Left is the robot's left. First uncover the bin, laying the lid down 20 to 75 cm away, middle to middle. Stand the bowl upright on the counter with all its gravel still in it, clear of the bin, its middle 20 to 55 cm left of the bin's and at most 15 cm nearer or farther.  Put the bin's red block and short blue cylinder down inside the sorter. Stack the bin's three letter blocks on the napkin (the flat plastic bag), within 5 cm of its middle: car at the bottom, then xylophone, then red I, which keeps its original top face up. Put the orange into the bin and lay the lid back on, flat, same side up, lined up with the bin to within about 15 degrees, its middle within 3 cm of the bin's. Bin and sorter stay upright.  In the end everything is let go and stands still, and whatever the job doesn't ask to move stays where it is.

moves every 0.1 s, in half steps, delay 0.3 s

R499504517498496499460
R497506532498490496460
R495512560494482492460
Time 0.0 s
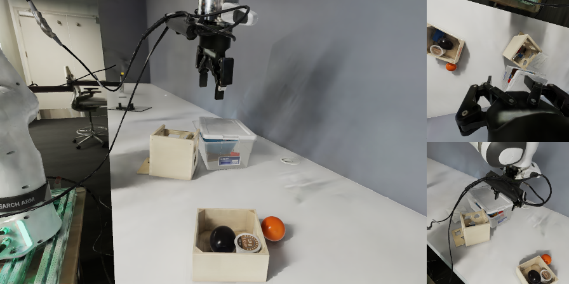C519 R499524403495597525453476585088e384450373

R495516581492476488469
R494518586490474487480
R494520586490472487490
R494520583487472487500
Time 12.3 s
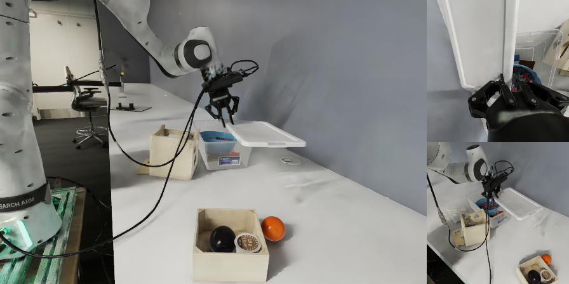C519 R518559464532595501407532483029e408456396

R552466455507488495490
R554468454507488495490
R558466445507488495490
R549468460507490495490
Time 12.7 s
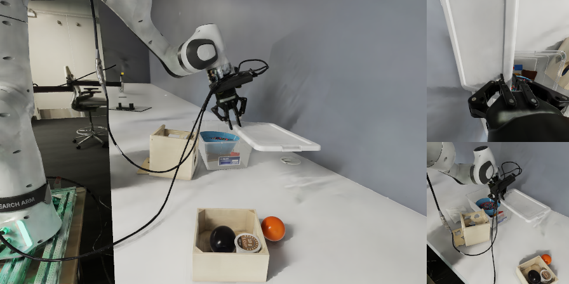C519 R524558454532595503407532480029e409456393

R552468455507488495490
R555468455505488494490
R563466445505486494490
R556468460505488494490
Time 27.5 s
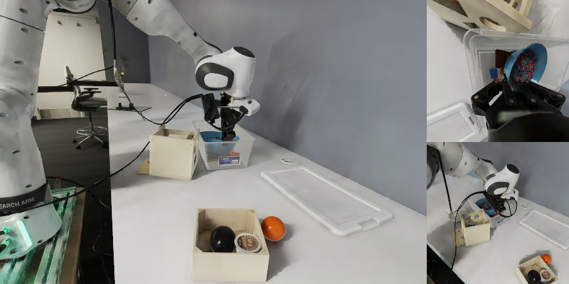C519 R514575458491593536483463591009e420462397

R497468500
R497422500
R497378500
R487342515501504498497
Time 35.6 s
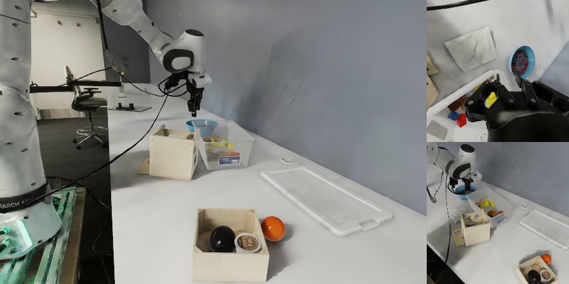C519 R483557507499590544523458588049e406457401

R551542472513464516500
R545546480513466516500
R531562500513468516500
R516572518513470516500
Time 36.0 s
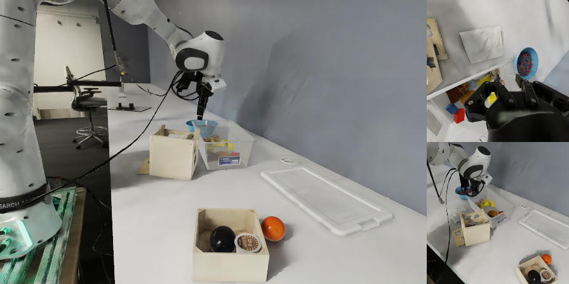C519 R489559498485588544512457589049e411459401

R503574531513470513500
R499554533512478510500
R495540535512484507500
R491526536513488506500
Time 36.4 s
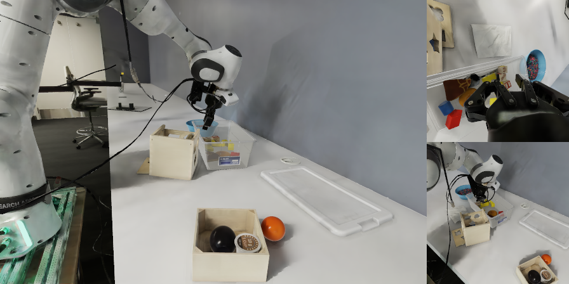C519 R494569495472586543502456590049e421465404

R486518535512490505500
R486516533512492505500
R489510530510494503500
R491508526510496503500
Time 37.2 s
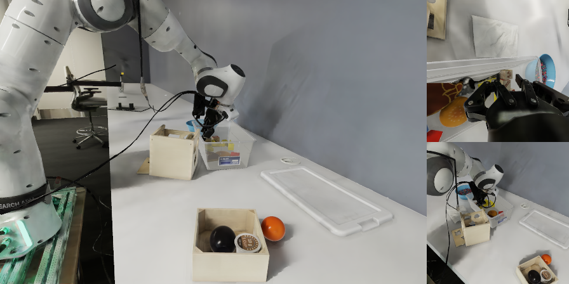C519 R491582500464584541496455589049e429472409

R497506523508498499500
R501502521510500498500
R503498521510500498500
R503496518510500498500
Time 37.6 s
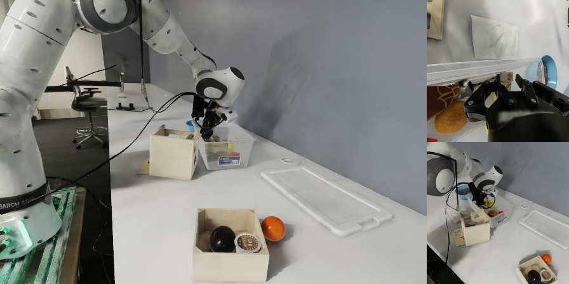C519 R489583501463583541496455589049e429473410

R503494518510500498500
R503494518510500498500
R501496514508500499500
R501498508
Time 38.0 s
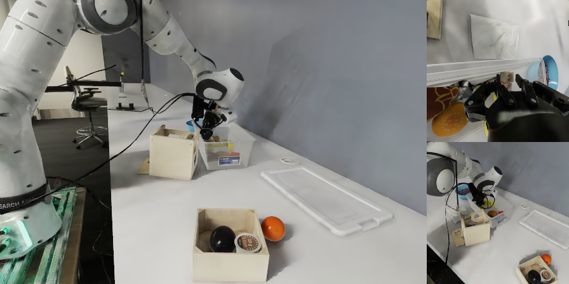C519 R489584501463583541496454589049e429474410

hold
hold
hold
hold
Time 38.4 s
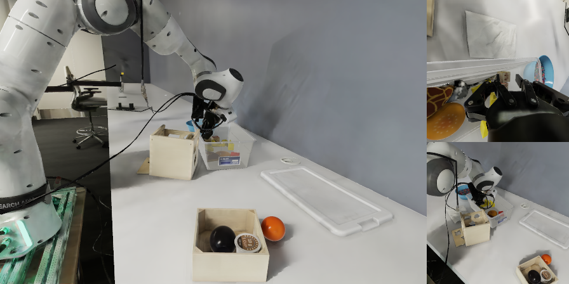C519 R489583504464582544495451587049e429474410

hold
hold
hold
hold
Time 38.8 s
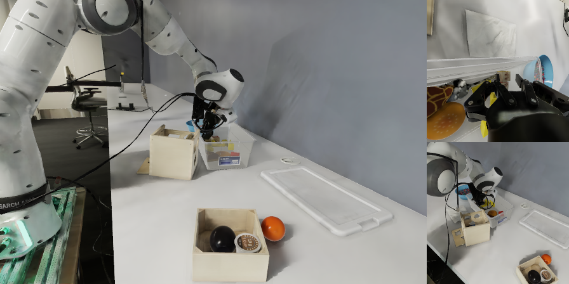C519 R490583503464582545496451587049e430474410

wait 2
R499508502
R499516504
R500522503
R503526503
R506526502497498497500
R506524502494498495500
R506520502492496491500
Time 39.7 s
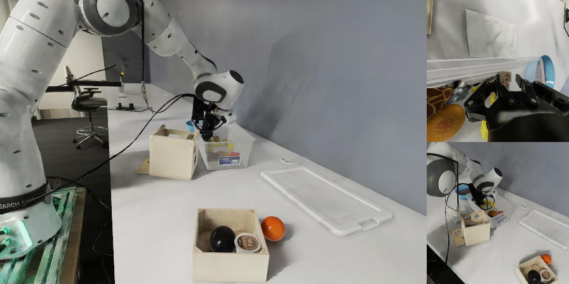C519 R489585504463582544496451587049e430474410

R507520501487494487500
R507520498486494486500
R505522497484496484500
R504520495486498489500
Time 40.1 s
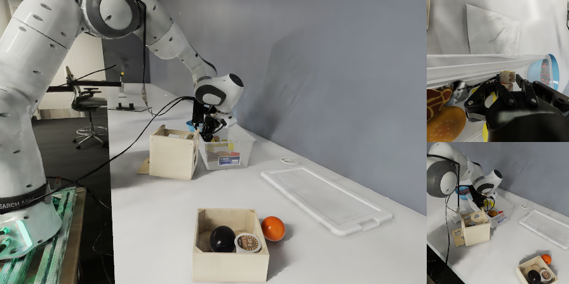C519 R490588503464582544495452587049e431476411

R502520494488500493500
R501520493488500495468
R499520492490502497468
R501520493490502497460
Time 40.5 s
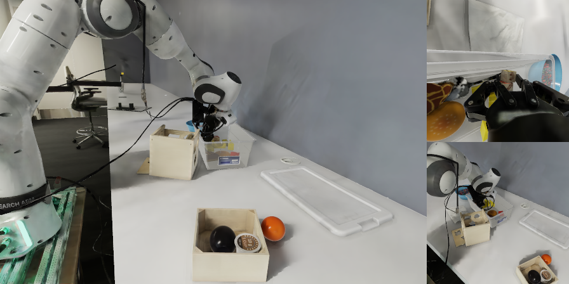C519 R490589504467585541490454588049e430476412

R502518491490502497462
R500518490491500495462
R500518490493500496462
R499508486493500496490
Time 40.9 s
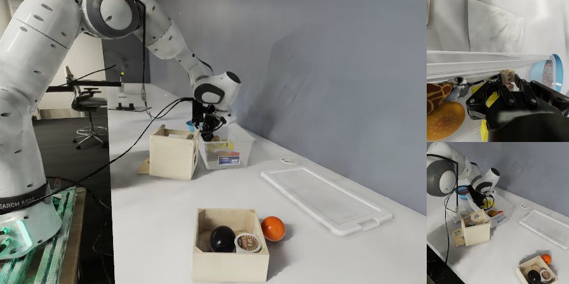C519 R490589504467586540491455589039e430476412

R494500482493500496490
R494470482493500496490
R494440482493500496490
R494396482493500496490
R490360481493500496464
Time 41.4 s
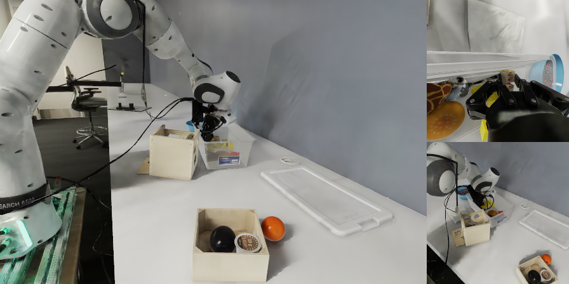C519 R490589504467586539490456589039e430475412

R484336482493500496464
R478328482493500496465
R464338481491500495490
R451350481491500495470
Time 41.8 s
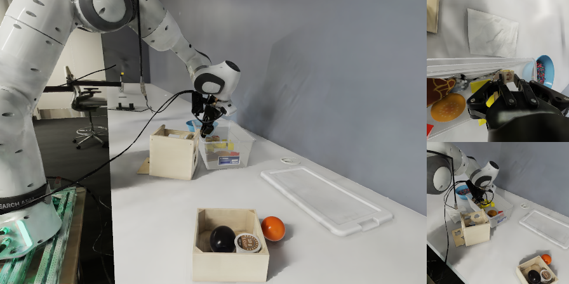C519 R491577504469587539489456589036e426471410

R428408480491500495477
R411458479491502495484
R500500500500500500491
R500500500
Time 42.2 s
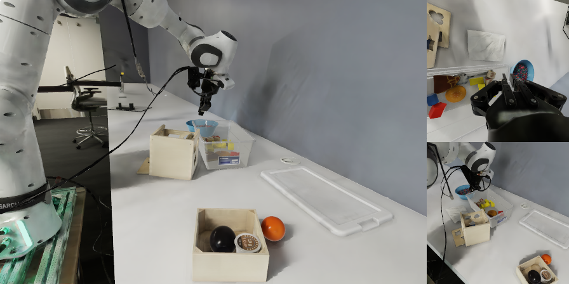C519 R487554505472588538488457590013e418464406

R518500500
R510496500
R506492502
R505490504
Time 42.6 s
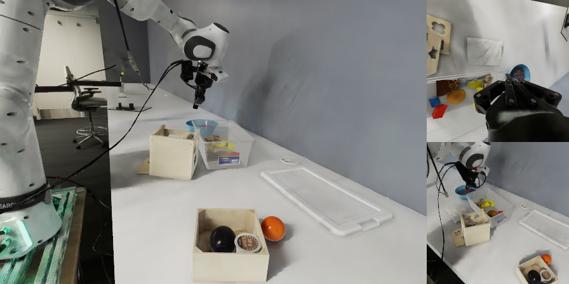C519 R482550505472589537488458590000e414461404

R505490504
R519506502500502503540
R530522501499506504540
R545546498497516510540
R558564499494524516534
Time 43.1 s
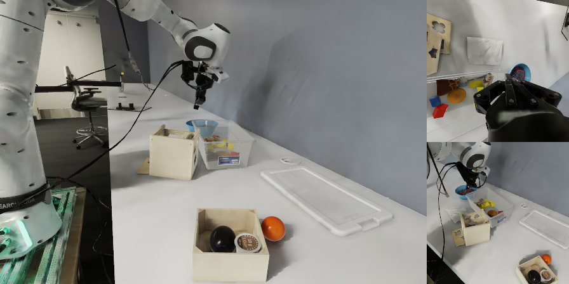C519 R483550505472589537488458590002e414461404

R562570500495530519524
R553580505493532521515
R541584507493534521505
R528580510495532519500
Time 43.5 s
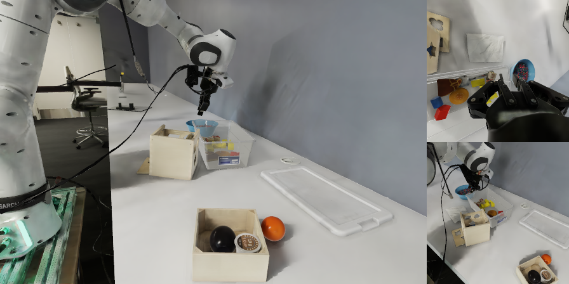C519 R488556504471588538496459591038e418464406

R516552508496522515500
R506542508497516510500
R502532507498512506500
R498530506499512504500
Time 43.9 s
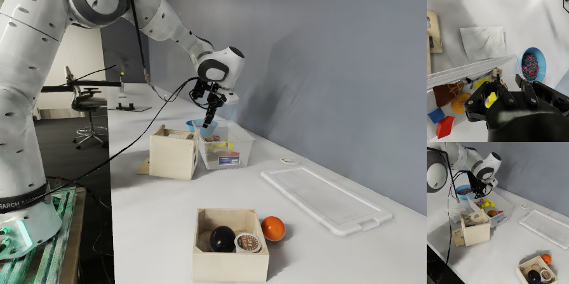C519 R494569504469586540512462592048e425470410

R496528505499510504500
R492524504499508504500
R490522502497506503500
R489520501497506503500
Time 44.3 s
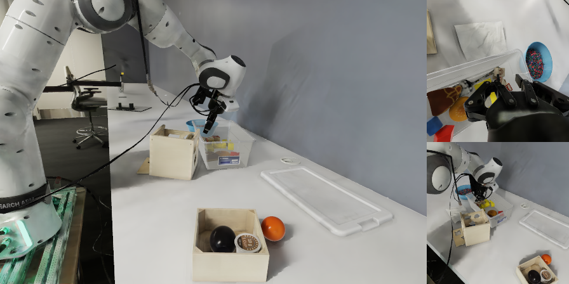C519 R495575504468586540518463591048e427473411

R487520503
R486520501
R486520501
R487516503
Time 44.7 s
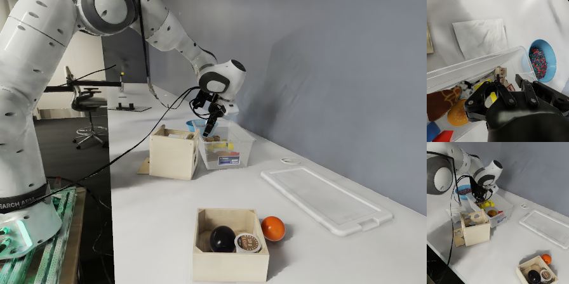C519 R495579504468586540519464591048e428474412

R489510501
R490504502
R490502502
R490500502
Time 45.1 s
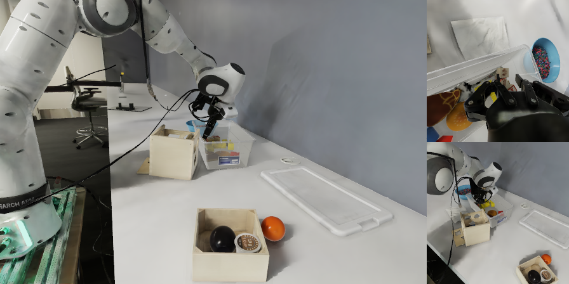C519 R494581504468586540520465591048e429474413

R490500502
R492500501
R493498499
R494498498
R497496497
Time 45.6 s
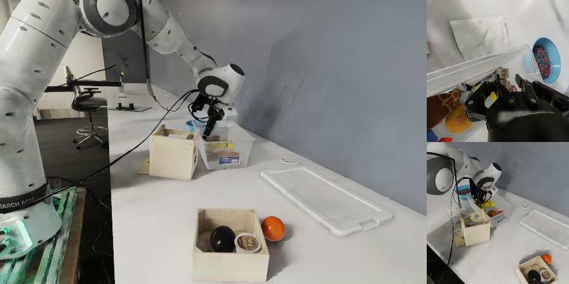C519 R494582505468586540521465591048e429475413

R497494497
R497494497
R497494497
R498496499
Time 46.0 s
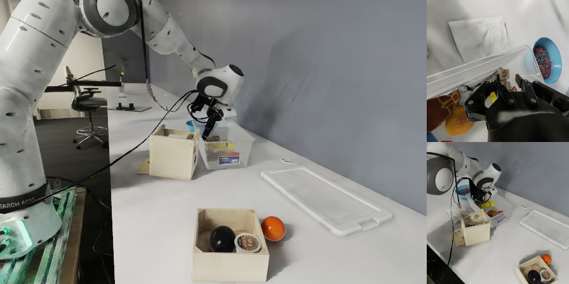C519 R493582505468586541521465591048e428475413

hold
hold
hold
hold
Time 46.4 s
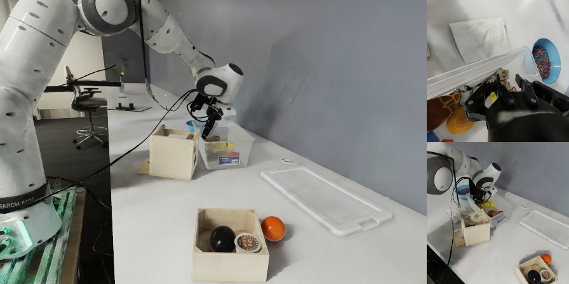C519 R493581505468586541522465591048e428474413

R497510497
R495516496
R494524498
R497526500
R497528503
R500528503
R502524504
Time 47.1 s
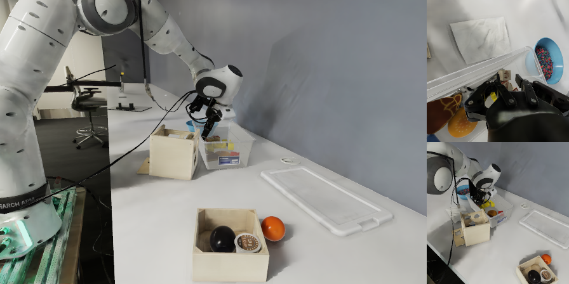C519 R492583504468586540522466591048e428474413

R503522505500496497500
R506522505
R506522505498494499500
R507524504496494499500
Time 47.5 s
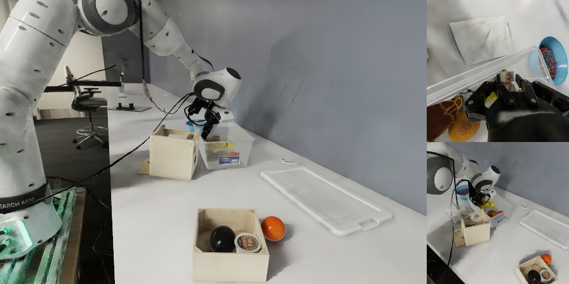C519 R491586503468586540523466591048e428474413

R507524501496494499500
R508522499496494499500
R511518499497494497500
R514516499497494497500
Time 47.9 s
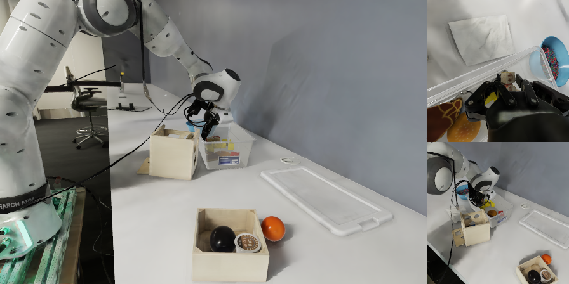C519 R490587504468586540523467591048e428474413

R514514499497494497475
R514514499497494497475
R514514499497494497460
R513514500497496497464
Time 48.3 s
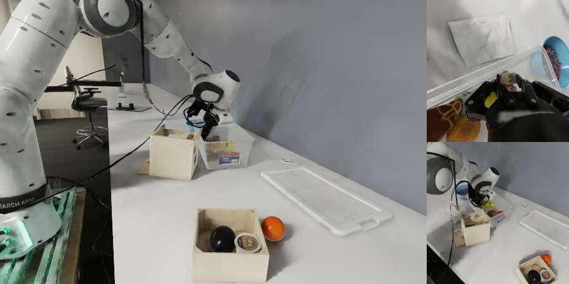C519 R490588504467586539523467592046e428475414

R511514499497496497464
R507514498497496500464
R503512497
R501512496
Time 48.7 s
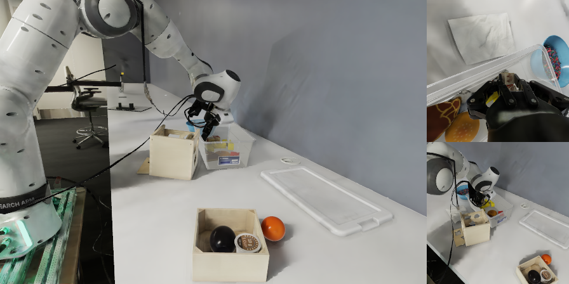C519 R491588504468587539522467592037e429475414

R499512494
R499512494
R497512495
R497512495
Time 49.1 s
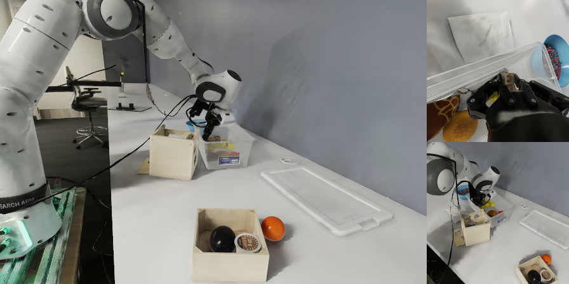C519 R492588504468587538521468592037e429476414

R497512495
R497512495
R496502492
R496492489
R499470486
R500448484
R499408486
R495372491500502500490
R485342493500504497490
R475326493
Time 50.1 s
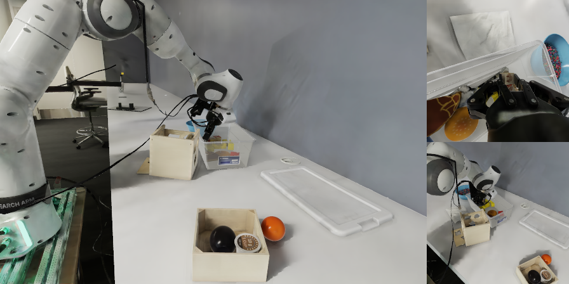C519 R493587503468587537519468593036e429476414

R452330492497504497490
R436340489497504497490
R414394489495504496490
R396444485
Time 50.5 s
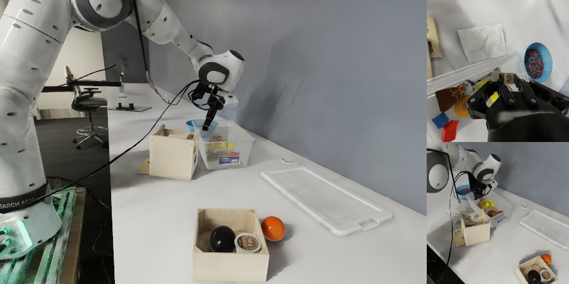C519 R494568504469588537518467593036e424470411

R398484479497504497490
R404520478
R410540478498506496490
R408550479499506494490
